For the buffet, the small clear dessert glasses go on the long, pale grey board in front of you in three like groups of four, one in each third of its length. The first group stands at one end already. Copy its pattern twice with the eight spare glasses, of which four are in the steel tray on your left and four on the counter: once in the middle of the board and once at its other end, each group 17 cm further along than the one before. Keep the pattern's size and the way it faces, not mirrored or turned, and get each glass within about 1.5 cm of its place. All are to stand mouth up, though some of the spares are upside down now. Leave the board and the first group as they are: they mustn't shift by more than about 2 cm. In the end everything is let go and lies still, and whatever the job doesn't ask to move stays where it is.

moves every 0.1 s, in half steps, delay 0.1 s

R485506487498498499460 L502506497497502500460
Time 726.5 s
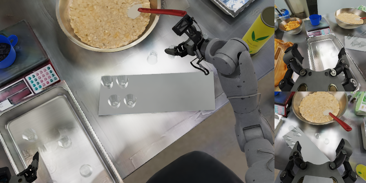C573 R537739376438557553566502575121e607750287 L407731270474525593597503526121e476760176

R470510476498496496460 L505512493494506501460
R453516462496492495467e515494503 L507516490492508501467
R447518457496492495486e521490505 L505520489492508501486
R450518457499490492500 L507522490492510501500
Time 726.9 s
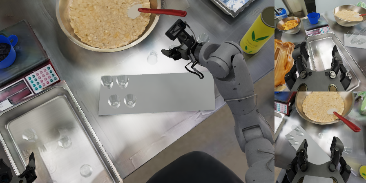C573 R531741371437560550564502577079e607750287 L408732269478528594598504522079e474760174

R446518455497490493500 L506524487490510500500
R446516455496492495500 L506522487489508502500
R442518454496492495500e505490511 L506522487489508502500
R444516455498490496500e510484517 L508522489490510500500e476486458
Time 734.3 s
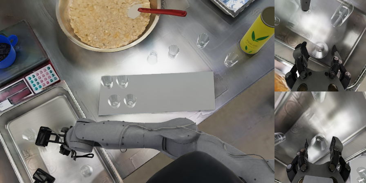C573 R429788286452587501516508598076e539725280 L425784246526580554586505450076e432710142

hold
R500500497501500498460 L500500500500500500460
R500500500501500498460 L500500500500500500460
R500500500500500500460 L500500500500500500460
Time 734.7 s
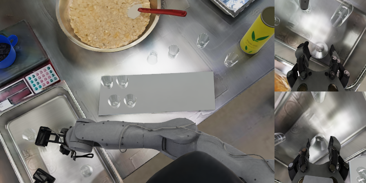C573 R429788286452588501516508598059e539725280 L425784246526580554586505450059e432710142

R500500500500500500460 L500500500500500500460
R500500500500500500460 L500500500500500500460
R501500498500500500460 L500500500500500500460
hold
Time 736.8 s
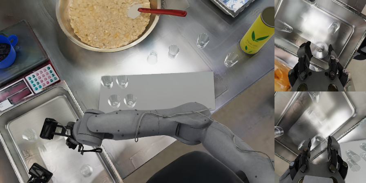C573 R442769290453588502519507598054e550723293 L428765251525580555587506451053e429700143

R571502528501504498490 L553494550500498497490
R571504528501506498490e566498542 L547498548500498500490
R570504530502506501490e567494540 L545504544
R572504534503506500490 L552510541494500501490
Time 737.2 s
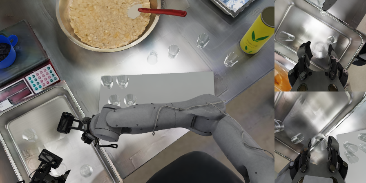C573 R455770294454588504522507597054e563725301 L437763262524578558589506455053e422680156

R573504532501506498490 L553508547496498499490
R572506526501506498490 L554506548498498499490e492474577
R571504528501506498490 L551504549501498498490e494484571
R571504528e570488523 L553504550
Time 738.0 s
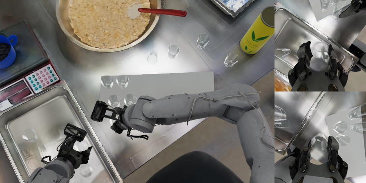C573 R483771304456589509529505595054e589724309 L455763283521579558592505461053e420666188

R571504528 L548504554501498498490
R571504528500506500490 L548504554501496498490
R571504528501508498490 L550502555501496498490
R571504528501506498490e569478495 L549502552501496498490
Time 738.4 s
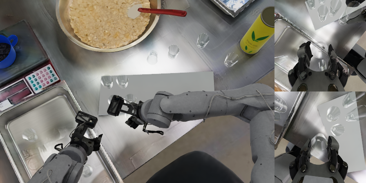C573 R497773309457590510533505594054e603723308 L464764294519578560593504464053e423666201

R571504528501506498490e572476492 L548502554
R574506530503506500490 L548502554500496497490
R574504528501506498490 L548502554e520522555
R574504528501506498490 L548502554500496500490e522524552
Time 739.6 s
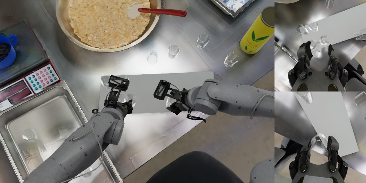C573 R538776324460591515543503590054e640709295 L491764327515576563596503474053e441675234

R538504515 L549504552498496499490e556510545
R537504514 L546506552500494497490e559510544
R538506515501504498490 L545510554
R540506516 L543514553500496500490
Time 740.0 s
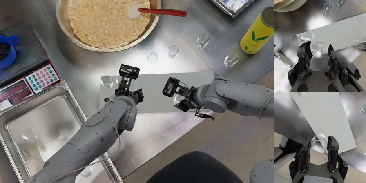C573 R546777327461591517545503589054e645705291 L501765338513576564597502477053e451678242

R538508515 L545518551501494498490
R540510516500504500490 L547520551501494498490
R538512515 L543532547e571534531
R540514513501504498490 L541538546500496497490e575538526
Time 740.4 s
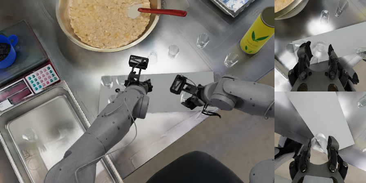C573 R553778329462591518546502589054e649702288 L509768349512575565598502480053e463684249

R535516513 L526548533
R531516512 L515548520
R525514510500504500490 L511544513500498500490
R519518508 L505536506
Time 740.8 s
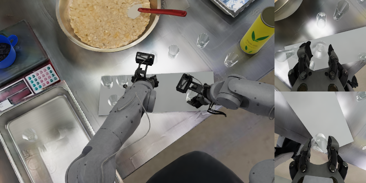C573 R559781331462591519548502588054e651700285 L514776355511575565598501482053e474692252

R512522504 L504532501
R509522504 L500528500
R506518502 L500522500e516506502
R505516503 L501518498e516502502
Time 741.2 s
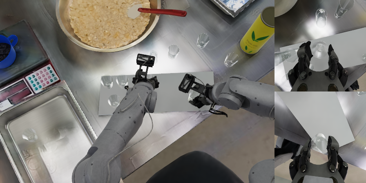C573 R561784332463591519549502587054e651699285 L515782356511575565598501482053e477697253

R503516502 L498514499
R503514502 L497514500
R504514501 L500518500
R503510502 L501512498
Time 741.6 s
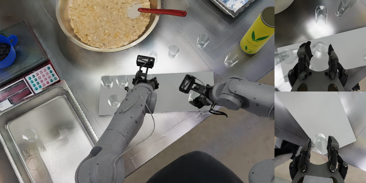C573 R562787333463591519549502587054e651700285 L515785356511575565598501482053e479697253

R502506501 L501506498
hold
hold
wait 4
R500500500501500498523 L500502500500500500524
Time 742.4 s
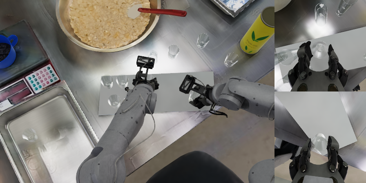C573 R563788333463591519549502587054e651700285 L515786356511575565598501482053e479699253

R500500500501500498523 L500500500500500500524
R498500499500500500520 L500500500500500500521
L500500500500500500505
hold
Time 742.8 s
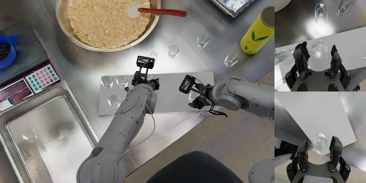C573 R563788333463591520549501587075e651700285 L515786356511575565598501482075e479698253

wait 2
R501482498 L498472496
R501464498 L496442492
R504446508 L480436476497498500500
R508438513500502500500 L466448459496498502500
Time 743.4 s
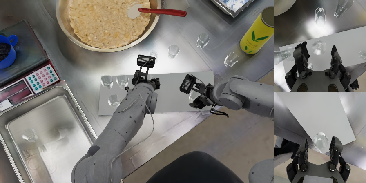C573 R563784332463591519549502587075e652699284 L515780354511575565598502482076e476693252

R517444522503506500500 L460468445494500501500
R520454527503508500500 L460480442494500501500
R526470528500510500500 L461492441493500503500
R527476534502510501500 L461496441493500503500
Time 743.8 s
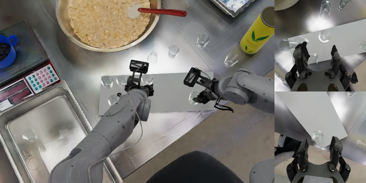C573 R566775335464591520552502585075e653696282 L508774344509578562598502482076e465682249

R532484535503510500500 L460498439
R533486533501510498500 L457500440496498502500e463460476
R533490533501510498500 L458502438493498503500e469462475
R532492535502510501500 L457498440493500503500
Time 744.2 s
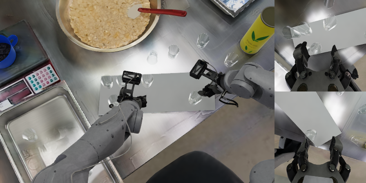C573 R571772341465591522557502582075e654694280 L500774332508580559598503482076e456675245

R533496533500510500500 L457498440494500501500
R535498534500512500500 L458500441496500502500
R533500533500512500500 L458500441495498504500
R532500535501510498500 L460500439493498503500
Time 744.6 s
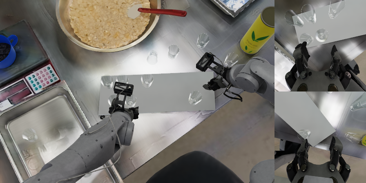C573 R577772348467591525563502578075e655694279 L492775320507583556598504482076e449670239

R531502532501510498500 L460498439494500501500
R531504532500510500500 L457498440494500501500
R531506532502510501500 L457500440495498504500
R531506532500510500500 L460500439495498504500
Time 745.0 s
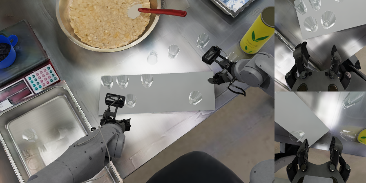C573 R583773354469591527568501573075e655694280 L484775308505585552598505482076e443665232

R531508529500510500500 L462500439494500501500e464488457
R531508529500510500500 L458498441494500501500e464490455
R531508529500510500500 L460500439494498501500
R531508529498510499500 L462500439494498501500
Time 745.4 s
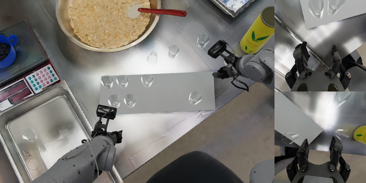C573 R589774360470591530573501568075e654695280 L477775296504587549598506482076e437662225

R530508531500510500500 L461500438493498503500
R530508531500510500500 L460498439495500504500
R531510529500510500500 L461500441496500502500
R529510528500510500500 L460500439494498501500
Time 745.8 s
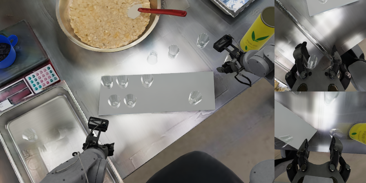C573 R595776366473591532577501563075e653696282 L469775284502589546598507482076e433659217

R529510528500510500500 L460500439494498501500
R529510528500510500500 L461500441494498501500e476492444
R519508518498506499500 L478500462e483500461
R516506516497506500500 L481500467497498500500
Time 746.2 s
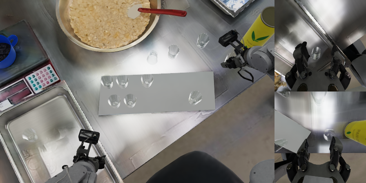C573 R601777372475591534581501558075e652697283 L462776273501590543598507482076e429657207

R514506518499506502500 L478500465
R518504520502506501500 L476502461496500502500
R511502513 L486500478
R512506511500504500500 L492504484
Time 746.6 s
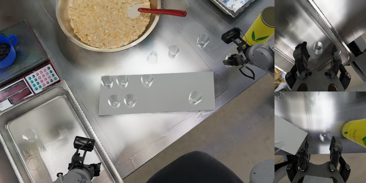C573 R604779375476591534583502555075e651698284 L458776267500591541598508482076e428656202

R514512512 L490508483
R514512512498504499500 L491510481
R510510510 L492506487498498499500
R510508510500504500500 L494506488
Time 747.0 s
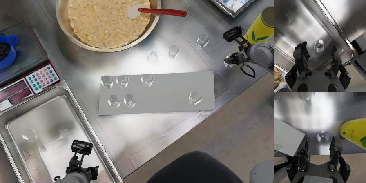C573 R606780377476591534585502553075e651699285 L456778264500591540598508482076e427656201

R510508510 L493506490
R511510508500504500500 L493506490
R510508507 L495504489497500500500
R505504503 L497502493
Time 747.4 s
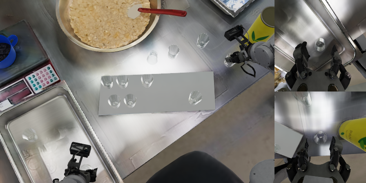C573 R608782379477591535586502552075e650700286 L454779262500592540598508482076e427656200

Le496506492
Le494506491
hold
hold
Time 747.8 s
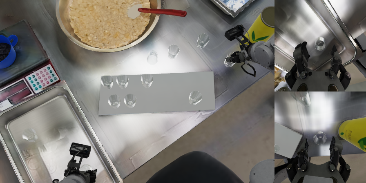C573 R608782379477591535586502551075e650700286 L454779261500592539598508481076e426657199

hold
R498514503 L500514500
R494526505 L498526499
R495524504 L500524497
R497520500 L500520500
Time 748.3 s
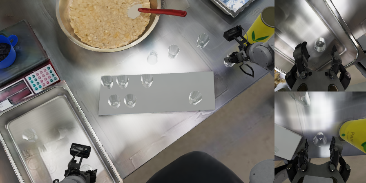C573 R607785380477591535586502551075e649702287 L454782261500592539598508482076e426659200

R500518503 L500518500
R500518500 L500516500
R500516500 L500514500
R501516498 L499514502
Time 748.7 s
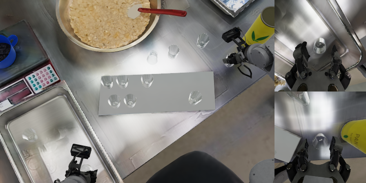C573 R607788380477591535586502551075e648703288 L454785261500592539598508482076e425661202

R503516500 L500514500
R503514500 L500514500
R500508500 L500508500
hold
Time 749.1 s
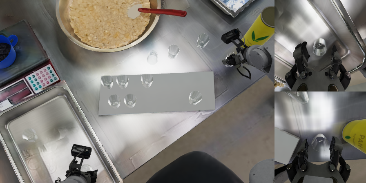C573 R607791380477591535586502551075e647704289 L453788261500592539598508482076e425663204

hold
hold
R502500501501500498460 L502500501502500501460
R502500501500500500460 L502500501502500501460
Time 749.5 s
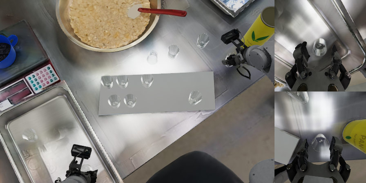C573 R607791380477591535586502551069e647704289 L453788261499592539598508482070e425663204

R498500499500500500460 L504502498501500498460
R498500499500500500460 L503500500500500497460
R500500497500500500460 L501500498498500499460
R501500498500500500460 L500500497500500500460
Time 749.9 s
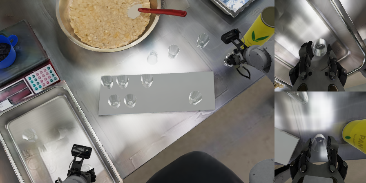C573 R607791380478591535586501551050e647704289 L454788261500592540598508482044e425664204

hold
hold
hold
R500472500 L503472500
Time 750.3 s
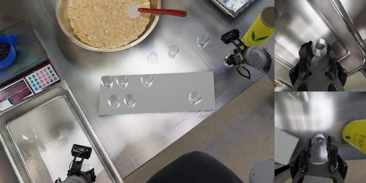C573 R607791380478591535586501551050e648703289 L454788261500592540598508482044e425663203

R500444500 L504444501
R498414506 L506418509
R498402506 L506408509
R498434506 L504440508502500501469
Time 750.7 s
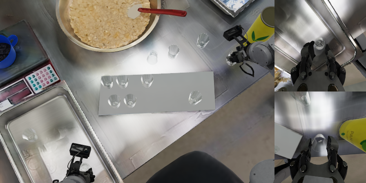C573 R607781379478591534586501551050e649701287 L454777261500592539598508482022e426657198

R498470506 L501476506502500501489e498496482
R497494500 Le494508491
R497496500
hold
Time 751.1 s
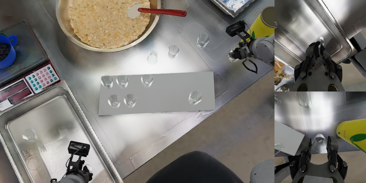C573 R607775380478591535586501551050e650699286 L454772262499592539598509482000e427654193

hold
R489498485500492500490 L502504501500500500540
R477500467500484500490 L502506501500500500540
R470504449500478500490 L500508500500500500540
R467506440500476500490 L498508503500500500540
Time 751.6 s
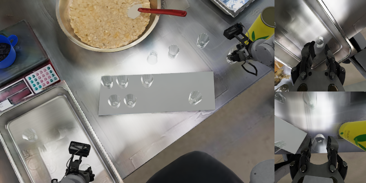C573 R604775376475591534582502557050e652698284 L455772261499592539598508482035e426654194

R466506437498474499490 L496510502500500500534
R466506437498474499490 L496510502500500500521
R465506439500474500490 L497510500500500500507
R465508436500474500490 L497510500
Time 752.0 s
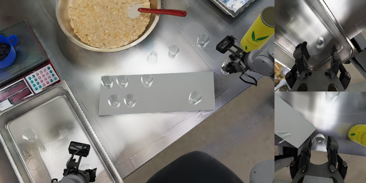C573 R596776364469591528570502571051e654694280 L454774262500592539598508482075e426655195

R465508436501474498490 L497510500
R465506436501474498490 L497510500
R465506436498474499490 L497510500
R465506439498474499490 L497510500
